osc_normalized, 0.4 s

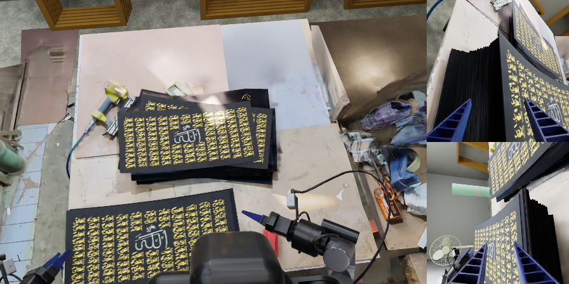R 260 -102 193, 52 79 -31, 0 -36 -93, 36. L 169 473 151, 80 -36 -47, 9 -71 70, 71. Camera 71 14 1201, 40 -2 -92, -4 -100 0

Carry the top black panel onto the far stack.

[-0.024, 0.015, -0.002, 0.031, 0.008, -0.004, 0.30, -0.015, -0.011, -0.019, -0.015, 0.004, 0.020, -0.36]
